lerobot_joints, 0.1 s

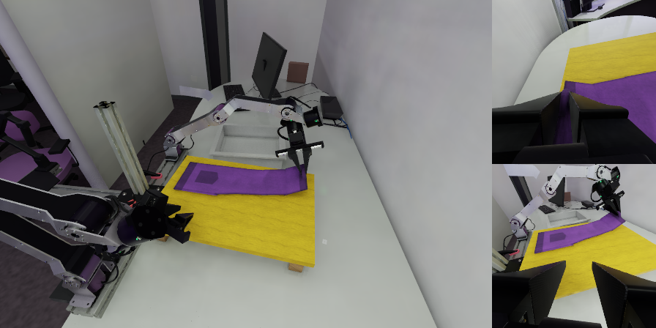R joints 2 59 40 -36 -50 -48, 231 -153 212, 34 77 -54, 91 -41 0, 44. L joints -6 150 147 -59 48 79, 559 96 172, 23 -78 -59, -95 -4 -32, 14. Camera 436 -492 679, -10 76 -64, 99 13 0
{"right_j1.pos": 1.7, "right_j2.pos": 59.1, "right_j3.pos": 40.1, "right_j4.pos": -35.9, "right_j5.pos": -49.9, "right_j6.pos": -48.0, "right_grip.pos": 50, "left_j1.pos": -6.1, "left_j2.pos": 149.8, "left_j3.pos": 146.5, "left_j4.pos": -59.5, "left_j5.pos": 48.1, "left_j6.pos": 78.6, "left_grip.pos": 15}

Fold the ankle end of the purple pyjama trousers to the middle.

{"right_j1.pos": 1.7, "right_j2.pos": 59.1, "right_j3.pos": 40.1, "right_j4.pos": -35.9, "right_j5.pos": -49.9, "right_j6.pos": -48.0, "right_grip.pos": 50, "left_j1.pos": -6.1, "left_j2.pos": 150.9, "left_j3.pos": 158.3, "left_j4.pos": -68.4, "left_j5.pos": 48.6, "left_j6.pos": 88.2, "left_grip.pos": 0}
